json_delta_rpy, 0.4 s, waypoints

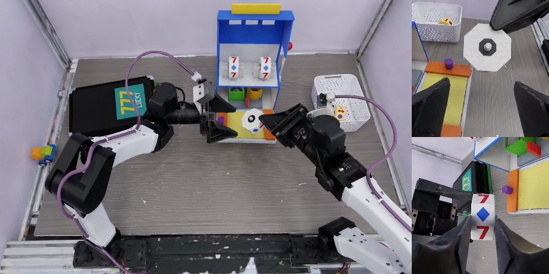R 290 -135 244, 87 42 -26, 1 -55 -84, 27. L 306 -46 223, 3 -100 -2, -99 -3 10, 77. Camera -168 15 970, 49 1 -87, -1 -100 -2

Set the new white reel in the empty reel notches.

{"right": {"position": {"x": 0.0, "y": 0.1, "z": 0.2}, "rotation": {"roll": 0.1, "pitch": 0.1, "yaw": 0.0}, "grip": 0.00}, "left": {"position": {"x": -5.6, "y": 6.8, "z": 12.1}, "rotation": {"roll": -1.0, "pitch": -2.1, "yaw": -1.0}, "grip": 0.88}}
